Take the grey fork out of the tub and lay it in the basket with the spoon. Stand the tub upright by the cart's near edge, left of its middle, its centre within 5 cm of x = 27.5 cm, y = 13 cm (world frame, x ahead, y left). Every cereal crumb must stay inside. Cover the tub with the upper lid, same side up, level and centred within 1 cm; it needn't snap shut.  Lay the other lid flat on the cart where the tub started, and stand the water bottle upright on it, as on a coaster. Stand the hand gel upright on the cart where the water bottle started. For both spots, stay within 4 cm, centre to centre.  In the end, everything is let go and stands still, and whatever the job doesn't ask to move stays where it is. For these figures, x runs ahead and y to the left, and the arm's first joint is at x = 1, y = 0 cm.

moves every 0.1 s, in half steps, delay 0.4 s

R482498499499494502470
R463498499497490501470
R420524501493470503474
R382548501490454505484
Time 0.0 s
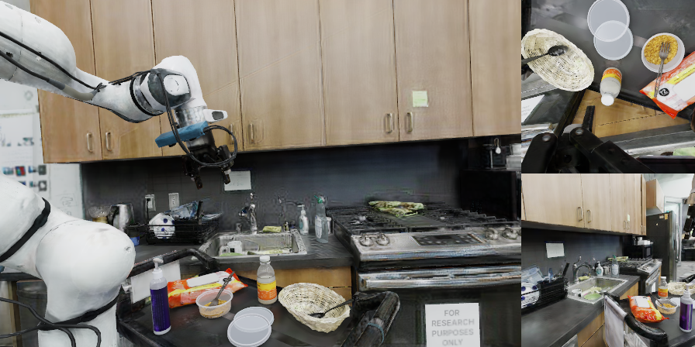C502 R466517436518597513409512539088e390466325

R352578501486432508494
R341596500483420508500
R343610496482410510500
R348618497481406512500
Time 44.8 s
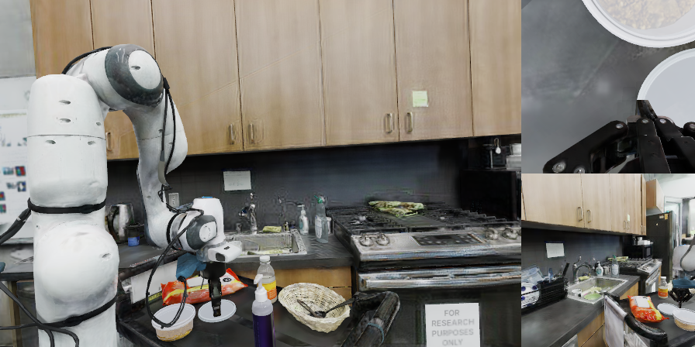C502 R458611444500600500475500597000e428454384

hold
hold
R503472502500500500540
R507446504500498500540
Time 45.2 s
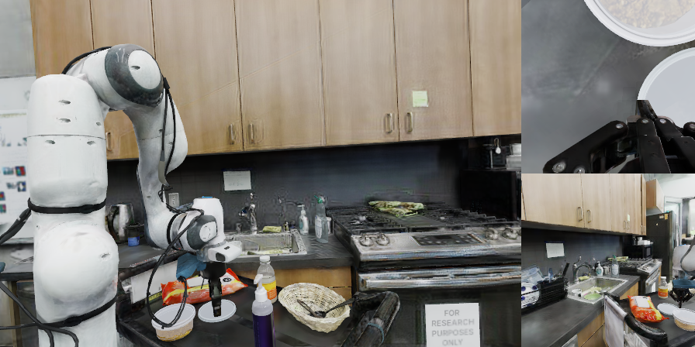C502 R458611444500600500475500597000e428454384

R531404519499494502540
R550370533499490502540
R578354557498484503539
R595354574500482504529
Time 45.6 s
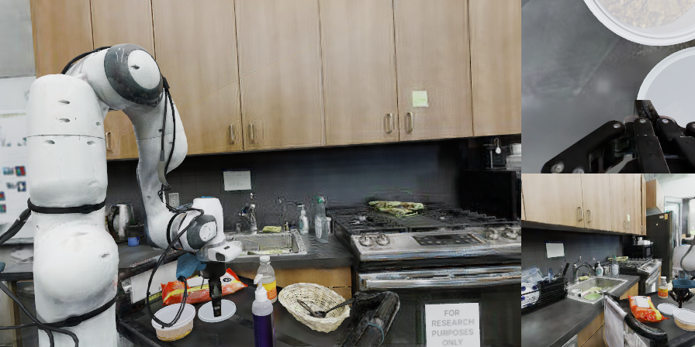C502 R459610445500600501475500597008e426454382

R610370585500480507520
R618388590499478509510
R623410591497480510500
R623428594495480511500
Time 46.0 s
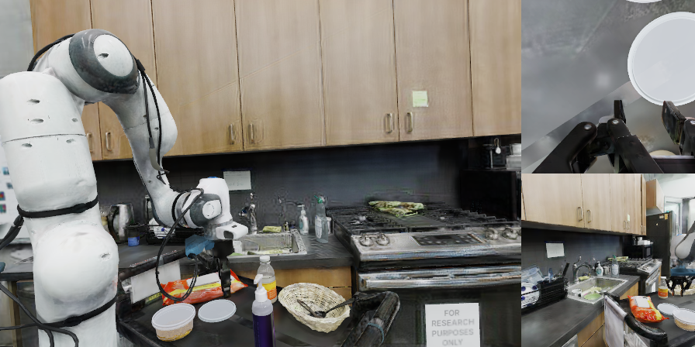C502 R467594449503600500472501596046e419452376

R601468580495484511500
R579498567494486513500
R547518542493490512500
R523522528494490510500
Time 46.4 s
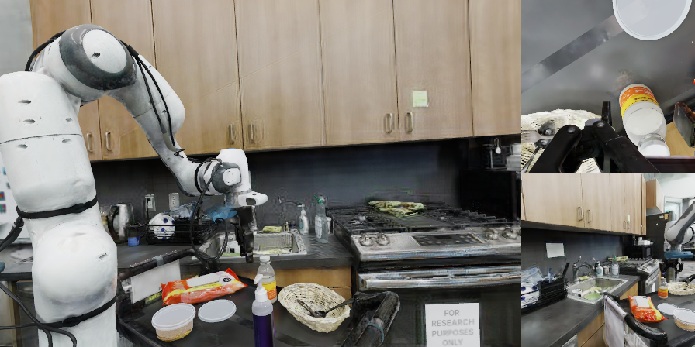C502 R484575461505600502465500594062e420452375

R508516517495492509500
R503510511496492507500
R502506508496494507500
R500504507496494507500
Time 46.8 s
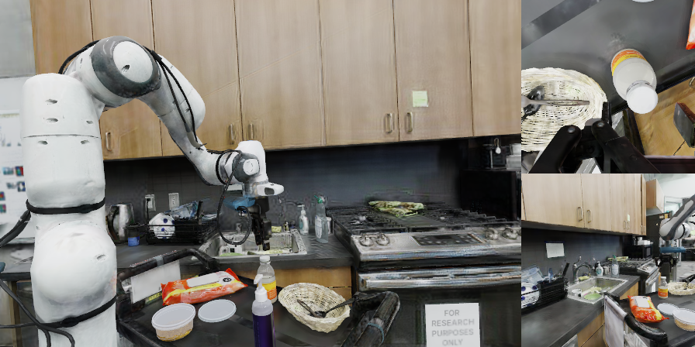C502 R495571468503600502462500593062e428454380

R500504507496494507500
R500506507499496506500
R499506506
R497504505
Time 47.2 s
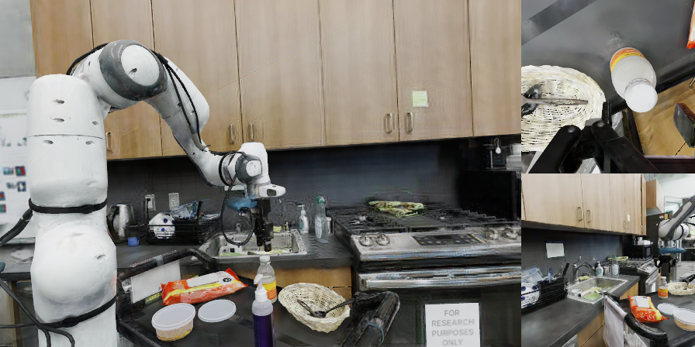C502 R496572469502600501461500592062e430455382

R496500502
R495498501
R496496500
R496496500
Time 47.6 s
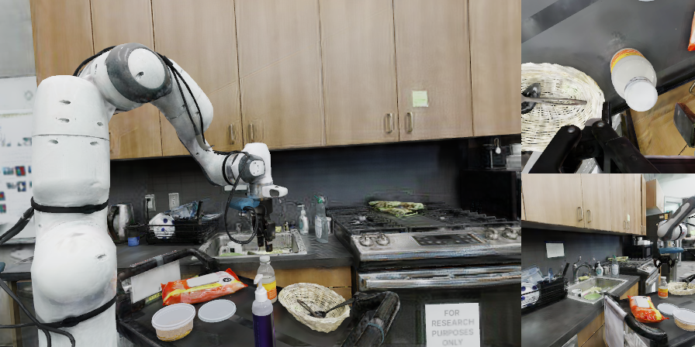C502 R497573470500600499459501591062e432455383

R497496498
R497496498
R498496496
R498496496
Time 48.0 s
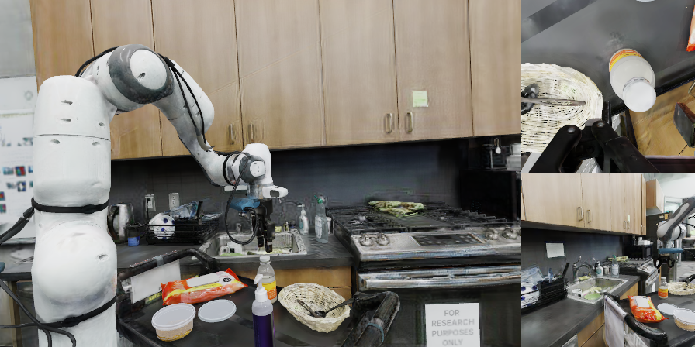C502 R497573470499600499459500591062e433455384

R498496496
R499520497
R497546498
R497560498
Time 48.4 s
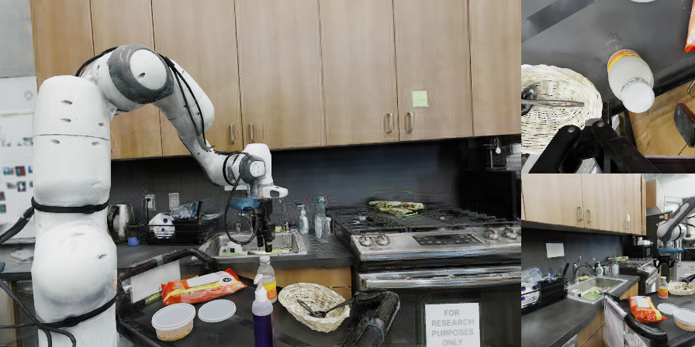C502 R496573471499600500459500591062e433455384

R501568503
R504560505
R508550507
R509534508501500494500
R509524508501500494500
R509518505501500494460
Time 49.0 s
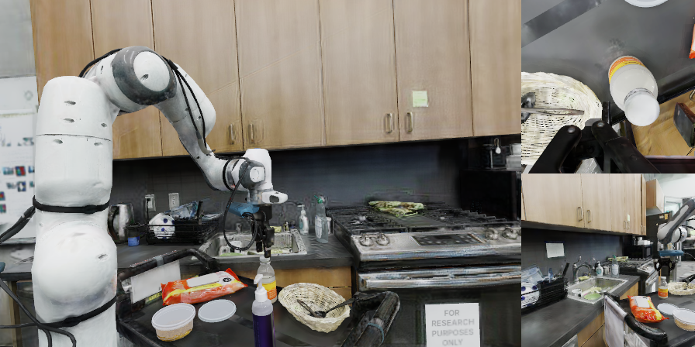C502 R495578470497600499459500591062e434456385

R509518505501500494460
R510518503501500494460
R510518503501500494460
R506516501501500494462
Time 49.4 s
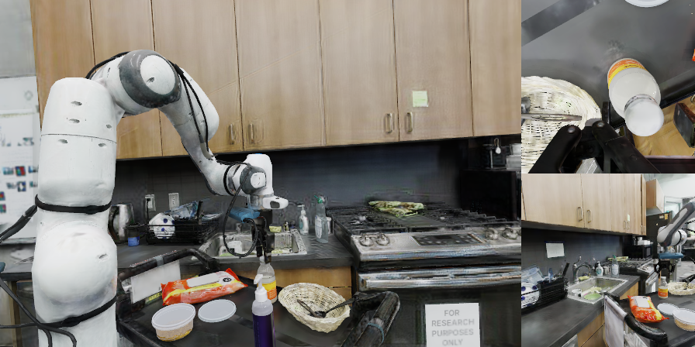C502 R495582470497600499459499591060e436457386

R504514498501500494465
R500494496500500493465
R497472493500500493465
R461458483500500493490
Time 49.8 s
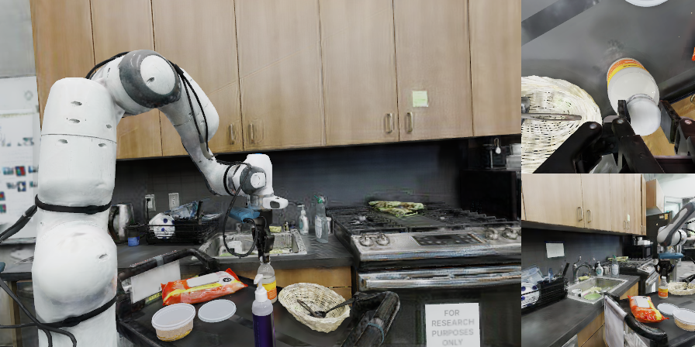C502 R495582470497600500459499591035e436457386

R423446472500500493490
R374446457
R339450445
R321464436
R320476431500506496490
